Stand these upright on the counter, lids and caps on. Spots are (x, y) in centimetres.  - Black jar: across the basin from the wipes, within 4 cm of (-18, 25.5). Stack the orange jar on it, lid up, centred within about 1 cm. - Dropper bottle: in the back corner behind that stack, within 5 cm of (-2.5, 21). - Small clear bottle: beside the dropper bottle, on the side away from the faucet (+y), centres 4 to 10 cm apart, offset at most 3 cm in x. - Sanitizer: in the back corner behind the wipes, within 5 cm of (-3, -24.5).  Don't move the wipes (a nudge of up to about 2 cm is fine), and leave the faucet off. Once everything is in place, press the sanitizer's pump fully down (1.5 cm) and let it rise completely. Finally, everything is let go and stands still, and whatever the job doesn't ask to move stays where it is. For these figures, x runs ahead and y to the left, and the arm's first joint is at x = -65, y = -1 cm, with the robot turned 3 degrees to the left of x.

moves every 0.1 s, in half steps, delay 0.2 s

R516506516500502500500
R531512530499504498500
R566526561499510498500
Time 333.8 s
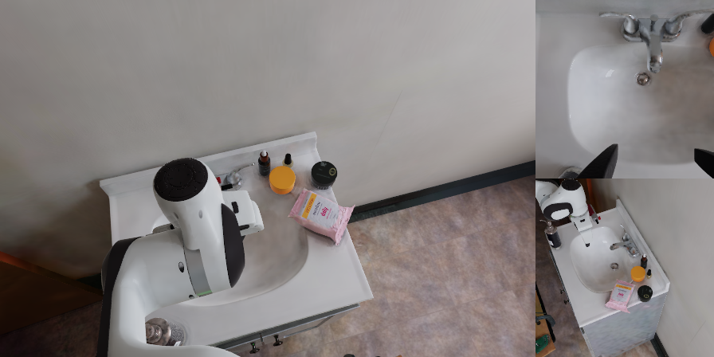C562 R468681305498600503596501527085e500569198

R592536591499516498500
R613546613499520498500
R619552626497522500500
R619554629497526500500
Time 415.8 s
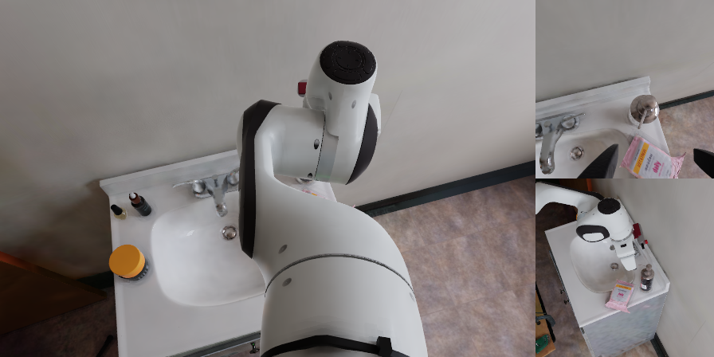C562 R522658354500596527600500500084e506570222

R502496496
hold
hold
R501504502
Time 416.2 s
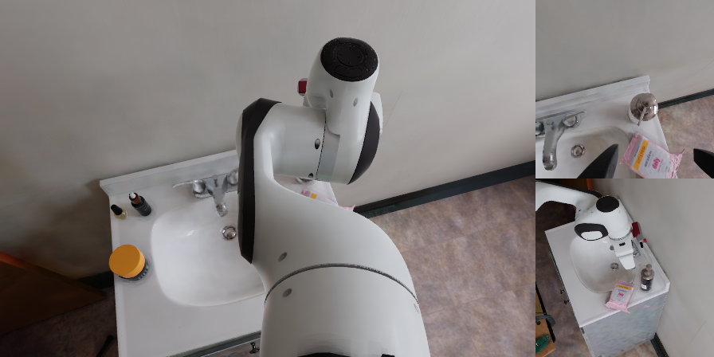C562 R522656353500597526600500500084e506570221

hold
R498502504
R498500504
R498500504
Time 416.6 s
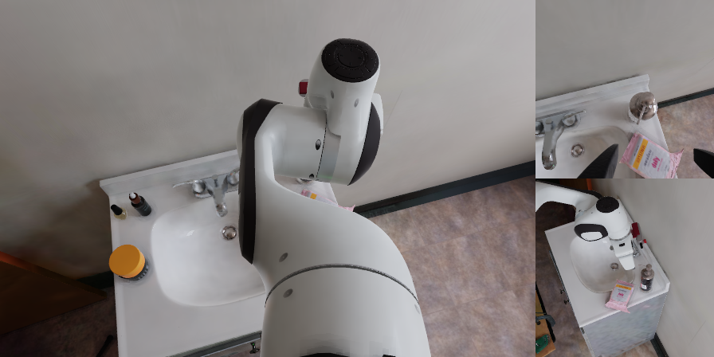C562 R522656353500597526600500500084e506570221

R498500504
R498500504
R500500503
R501500504
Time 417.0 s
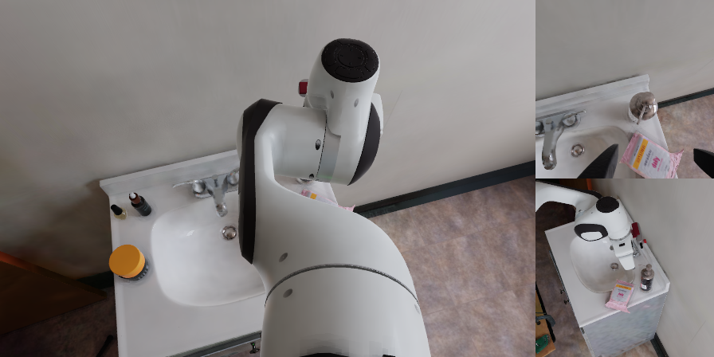C562 R522656353500597526600500500084e506570221

R501500504
R502500503
R502500503
R502500503
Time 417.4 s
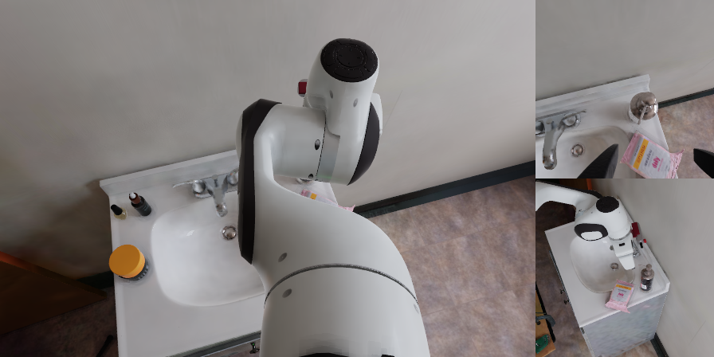C562 R522656353500597526600500500084e505570221

hold
hold
R500500503
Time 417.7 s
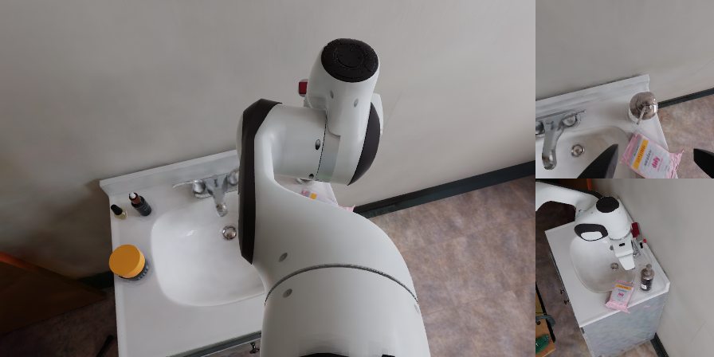C562 R522656353500597526600500500084e505570221

done
